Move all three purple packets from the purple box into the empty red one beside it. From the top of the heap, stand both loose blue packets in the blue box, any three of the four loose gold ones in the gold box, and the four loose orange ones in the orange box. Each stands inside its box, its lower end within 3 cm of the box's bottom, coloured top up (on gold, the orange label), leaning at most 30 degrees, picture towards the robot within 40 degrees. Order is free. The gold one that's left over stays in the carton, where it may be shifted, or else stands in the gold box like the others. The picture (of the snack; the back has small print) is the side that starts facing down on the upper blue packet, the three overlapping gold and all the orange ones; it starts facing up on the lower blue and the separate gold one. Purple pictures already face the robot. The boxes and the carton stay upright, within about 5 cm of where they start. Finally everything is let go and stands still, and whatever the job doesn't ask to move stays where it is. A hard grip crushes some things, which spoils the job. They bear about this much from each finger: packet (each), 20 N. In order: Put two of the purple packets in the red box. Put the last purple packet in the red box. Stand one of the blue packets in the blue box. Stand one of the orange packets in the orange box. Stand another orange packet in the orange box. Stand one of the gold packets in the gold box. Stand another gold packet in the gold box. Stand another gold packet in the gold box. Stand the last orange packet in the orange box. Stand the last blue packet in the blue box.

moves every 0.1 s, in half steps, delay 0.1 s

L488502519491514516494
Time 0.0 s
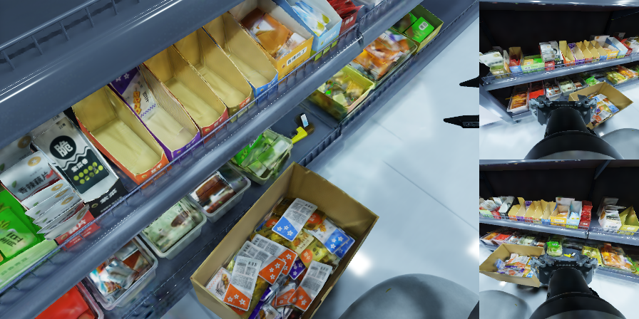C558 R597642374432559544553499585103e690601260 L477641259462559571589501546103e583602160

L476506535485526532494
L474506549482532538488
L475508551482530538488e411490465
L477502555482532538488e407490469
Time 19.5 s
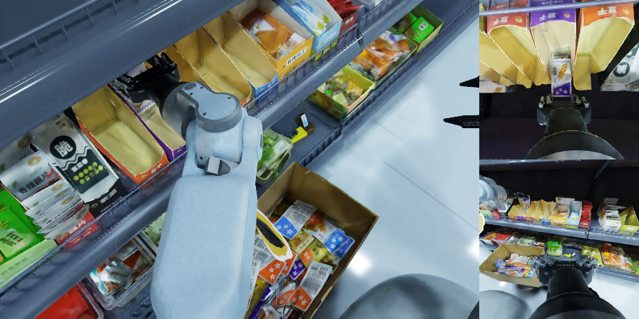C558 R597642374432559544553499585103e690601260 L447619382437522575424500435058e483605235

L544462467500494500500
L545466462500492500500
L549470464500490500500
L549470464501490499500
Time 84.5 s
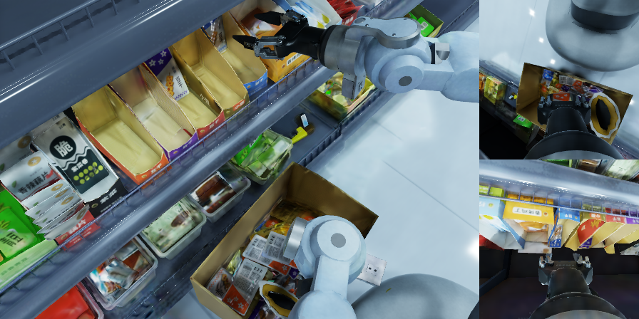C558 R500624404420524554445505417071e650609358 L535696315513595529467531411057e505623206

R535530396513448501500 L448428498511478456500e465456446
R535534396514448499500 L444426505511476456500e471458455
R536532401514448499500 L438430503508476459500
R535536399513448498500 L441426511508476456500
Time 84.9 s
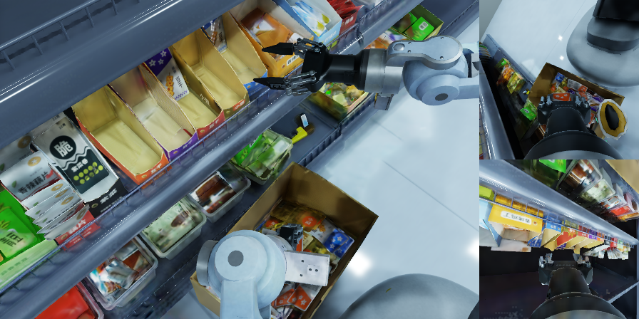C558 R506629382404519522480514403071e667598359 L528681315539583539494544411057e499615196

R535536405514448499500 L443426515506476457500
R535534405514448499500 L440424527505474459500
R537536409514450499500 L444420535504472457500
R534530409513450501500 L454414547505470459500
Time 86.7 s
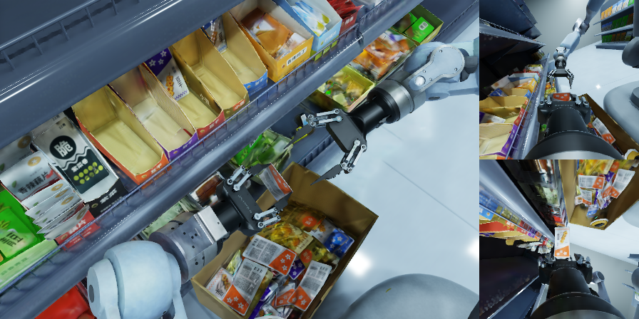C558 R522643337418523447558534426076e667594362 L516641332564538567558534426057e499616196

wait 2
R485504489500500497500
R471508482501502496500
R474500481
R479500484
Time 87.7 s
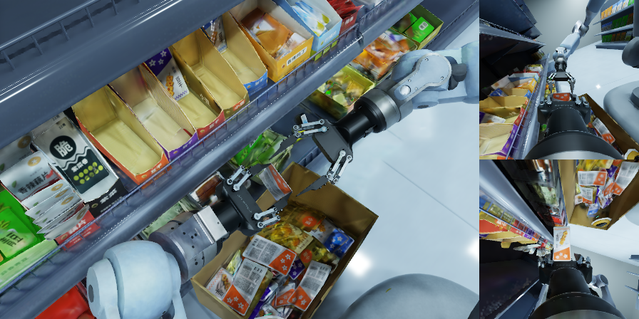C558 R515645332419526448558532425077e663597362 L516641332564538567558534426057e499616196

R488502495
R488502495
R488502495
R487504496
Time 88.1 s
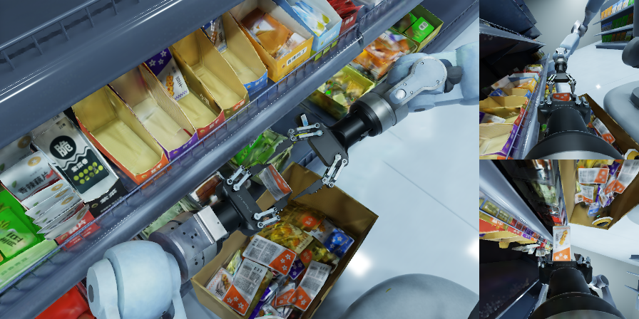C558 R513646331419526448558532426077e661597364 L516641332564538567558534426057e499616196

R488504495
R493502496e489490512
R496500499e494486513
hold
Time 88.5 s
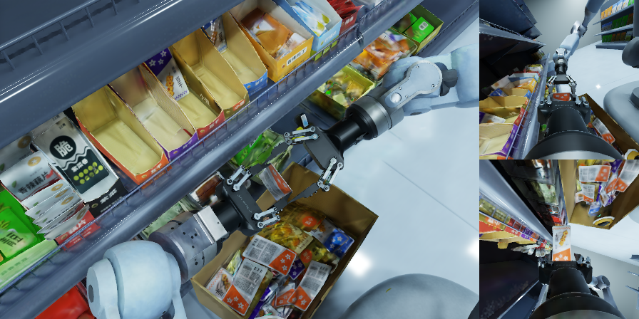C558 R511647330419526448558532425077e659597364 L516641332564538567558534426057e499616196

hold
R499498504
R499498504
hold
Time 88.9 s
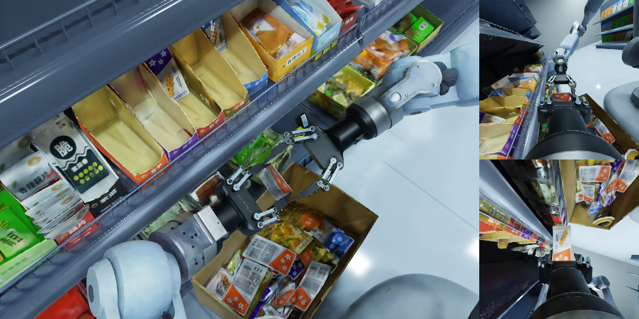C558 R511646330419526448558533425077e659596365 L516641332564538567558534426057e499616196

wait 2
R500500500501500499494
R500500500501500499494
R501500499500500500488
R500500497500500500488
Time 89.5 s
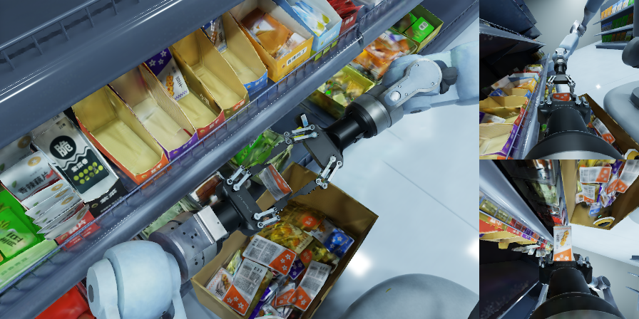C558 R511646330419526448558533425071e659596365 L516641332564538567558534426057e499616196

R501500499500500500488
R501500499500500500488
R500502500500500500491
R500502500500500500495
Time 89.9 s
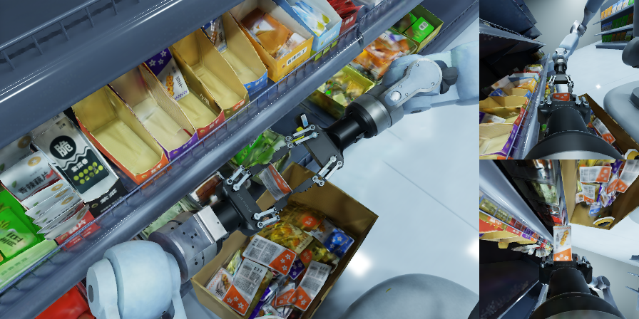C558 R511646330419526448558533426058e659596365 L516641332564538567558534426057e499616196

R500500500500500500495
R500500500500500500495
R500500500500500500505
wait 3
L500500500500500500516
L500500500500500500516
L500500500500500500512
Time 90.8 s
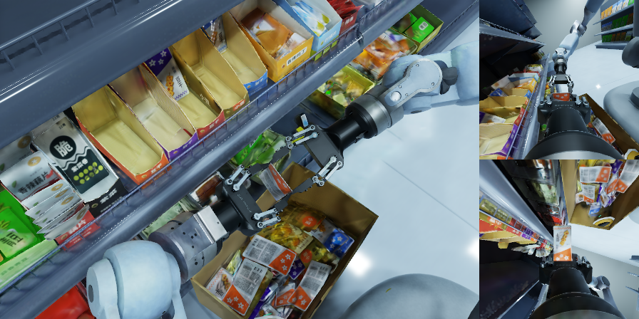C558 R511646330419526448558533426057e659596365 L516641332564538567558534426064e499616196

hold
hold
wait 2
L490494488
L478486477
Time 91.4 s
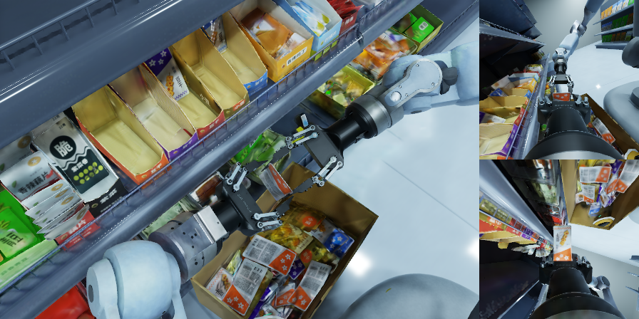C558 R511646330419526448558533426057e659596365 L516641332564538567558534426072e499615196

L469482469
L469482466
L465498458495502509500
Re495486512 L461514451488504516500
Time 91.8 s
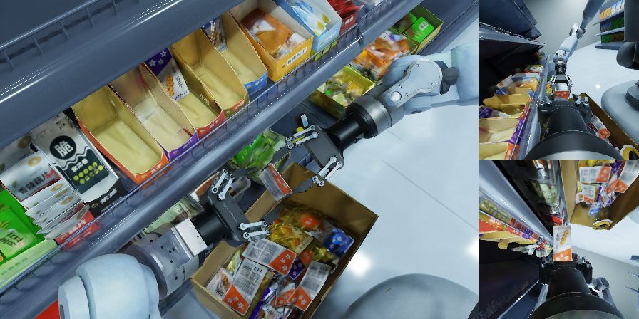C558 R511646330419526448558533426057e659596365 L510638326563539567558534426072e497611192

Re495484512 L471552455482508529500e468454479
L481580461475510539500e467458492
L494598465472514540500
L496602469475516537500
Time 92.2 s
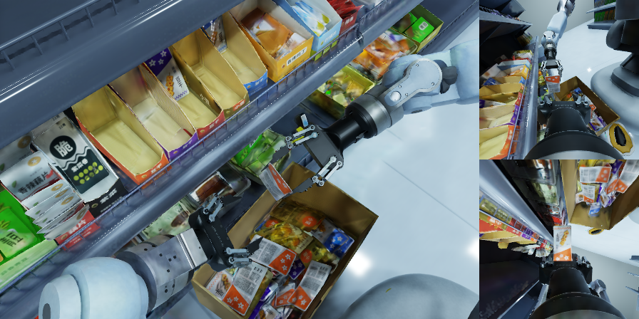C558 R511646330419526448558533426057e658594366 L504650317555562556546534418072e492604189

R483464501489516498500 L496606475479516532500
R468424503476530494500 L499608480482516529500
R459402498474534496500 L502612486484520526500
R455404499476534497500 L507612493486522525500e494516543
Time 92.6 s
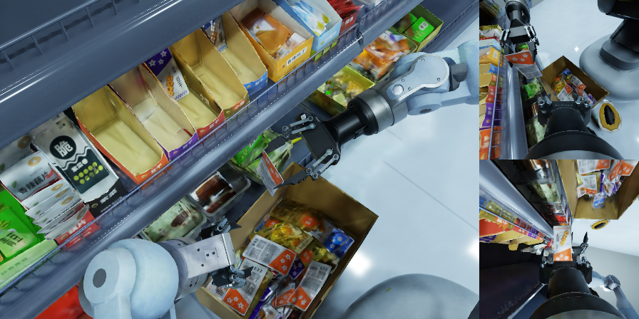C558 R507638332412524458547522415057e659594366 L502672311543581539527530409072e490606194

R443412503479534497500 L514612502488526525500e495520553
R435420506481534497500 L522610509491530524500
R424430509484536499500 L535606521493534526500
R416442515487536499500 L541602526493538529500
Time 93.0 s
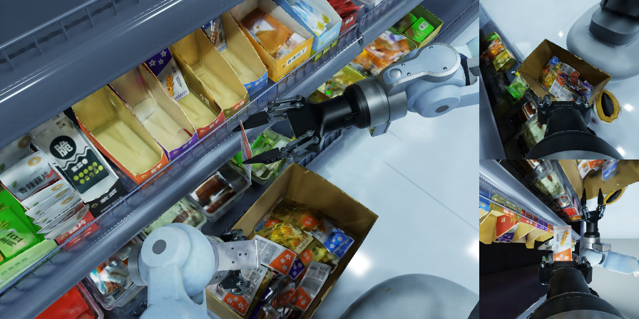C558 R495622336405523480522507403057e655597365 L504694312532591525503526403072e491611204

R407462513489536498500 L551588533493540531500
R402472516491536498500 L554580536493538531500
R399490513490536496500 L558568537492538530500
R397498515490536496500 L557562536490540532500
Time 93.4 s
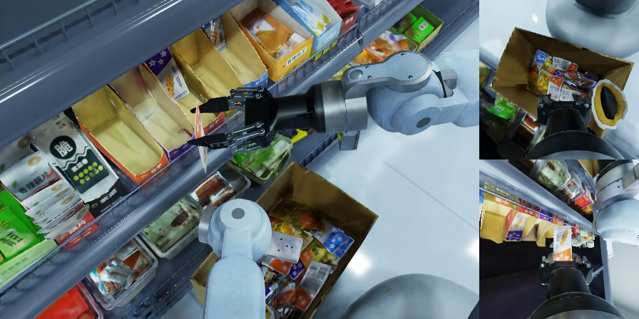C558 R476615339403524505495499400057e635610360 L513712319515598514472518406072e495618220

R399508510488536495500 L557556536489540533500
R399512510487536494500 L558552534489540533500
R439510504493520496500 L538532518494524519500
R479504502500506497500 L513512501497506506500
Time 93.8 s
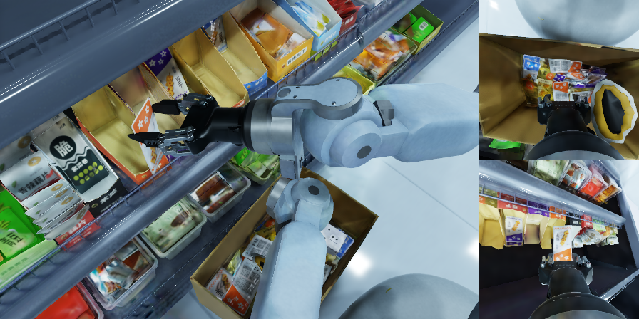C558 R457616341407528525471491405057e611619349 L524722326496600507445503416072e502622236

R500504508 L490504496
L496502499
hold
hold
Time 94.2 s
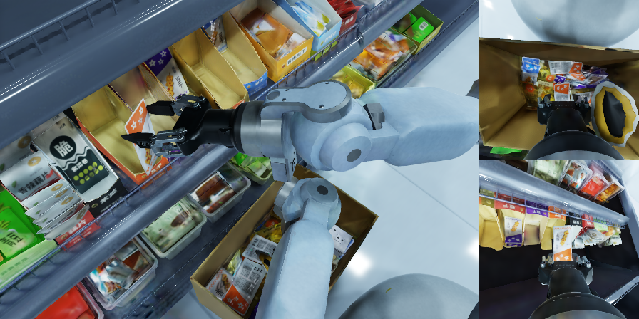C558 R456617342408529527470492405057e608620347 L525723326494600506444502417072e503623238

hold
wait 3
L500504500
L500510500500496500500
L501514499
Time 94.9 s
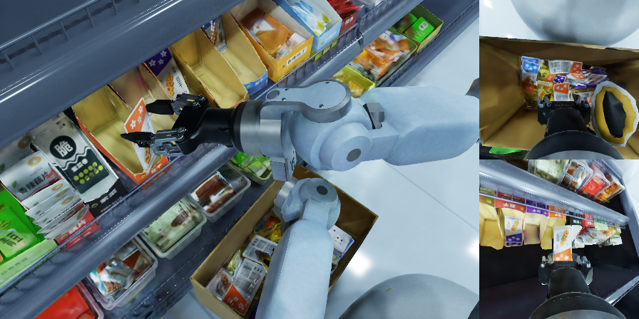C558 R456617342408529527470492405057e608619348 L524723326494600506445502416072e503623238

L504510498
L503510497500498500500
L504510498500496500500e493494507
L506514497500494500500e493494507
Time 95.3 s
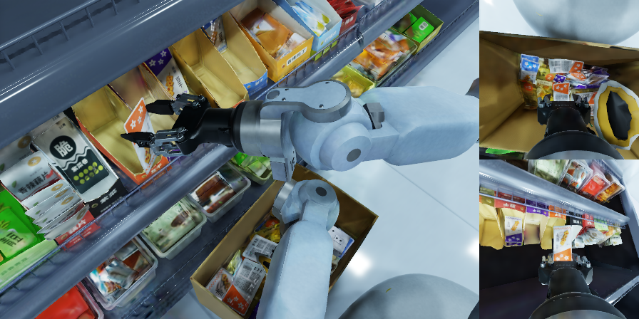C558 R456617342408529527470492405057e608619348 L524725325494600506447502415072e503623238

L501508499
L500508500
L503510500501498499500
L501514499500496500500
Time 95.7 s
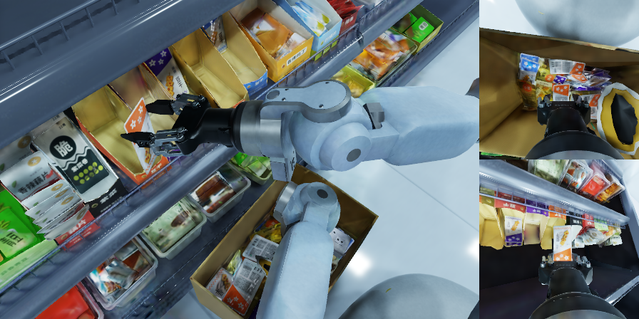C558 R456617342408529527470492405057e608619348 L524727325493600506449502414072e503622239

L503510497
L504510498
L501512499e495494506
L503516497e495494506
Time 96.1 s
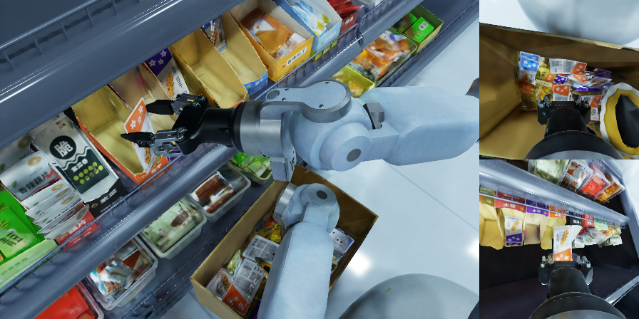C558 R456617342408529527470492405057e608619348 L524729325493600506451501413072e503623240

L499508499
L500508500
L501510501
L501514501
